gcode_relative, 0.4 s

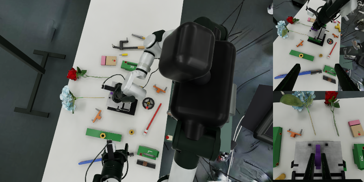R 374 32 153, 50 -1 -87, 0 -100 0, 14. L 274 329 321, 10 -66 -75, -94 -30 14, 88. Camera 198 234 1250, 5 -22 -97, -98 -22 0

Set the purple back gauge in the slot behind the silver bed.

T1 G91 G1 X-0.7 Y0.3 Z-4.9 A0.0 B0.0 C0.0 S0.0
